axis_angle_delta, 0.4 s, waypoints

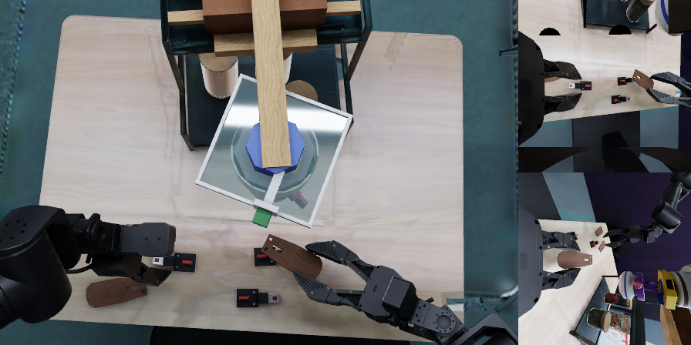R 240 -24 84, 33 85 -41, 92 -40 -7, 45. L 233 225 75, -1 -33 -94, -100 0 1, 36. Camera 167 53 1206, 20 1 -98, 6 -100 0

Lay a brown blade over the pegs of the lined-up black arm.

right position: -0.5 9.3 0.3; rotation: -0.08 -0.11 0.99 10.9; gripper: 3.1
left position: 0.1 -1.7 0.0; rotation: 0.99 -0.10 -0.04 7.4; gripper: 3.6
